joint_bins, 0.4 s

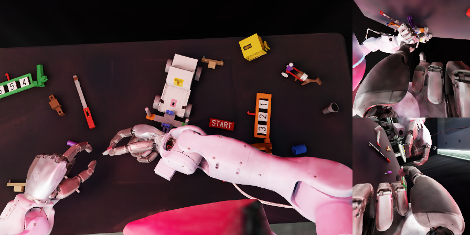R joints 52 -20 9 86 -27 -10 -20, 343 187 116, -30 95 -4, -48 -11 87, 14, tips -48 -78 196, -45 -98 196, -28 -75 101, -8 -76 93, 11 -84 84. L joints 5 -86 41 112 -88 -51 18, 329 235 149, 36 -70 -62, 92 15 36, 24, tips -47 78 195, -45 110 193, -28 79 97, -7 80 91, 12 87 82. Camera 240 24 946, 20 -2 -98, -11 -99 0

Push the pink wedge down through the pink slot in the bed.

144 119 121 137 124 136 125 0 128 128 128 128 128 128 128 128 128 128 128 128 128 128 128 128 128 128 128 128 128 128 69 128 128 128 128 128 128 128 128 128 128 128 128 128 128 128
